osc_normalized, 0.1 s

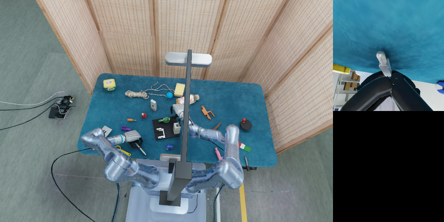R 460 22 94, -18 68 -71, 96 27 1, 22, tips -29 100 108, -51 117 133, -52 87 95, -55 85 65, -70 83 53. L 238 238 8, -59 -48 -65, 66 -75 -5, 10, tips 18 102 108, 43 108 134, 38 76 82, 48 74 63, 62 70 51. Camera -155 32 1297, 47 2 -88, 8 -100 2

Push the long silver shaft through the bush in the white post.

[0.000, 0.000, 0.000, 0.000, 0.000, 0.000, 0.42, 0.000, 0.000, 0.000, 0.000, 0.000, 0.000, 0.000, 0.000, 0.000, 0.000, 0.000, 0.000, 0.000, 0.000, 0.000, 0.002, 0.000, 0.002, 0.000, 0.000, 0.000, 1.00, 0.000, 0.000, 0.000, 0.000, 0.000, 0.000, 0.000, 0.000, 0.000, 0.000, 0.000, 0.000, 0.000, 0.000, 0.000]
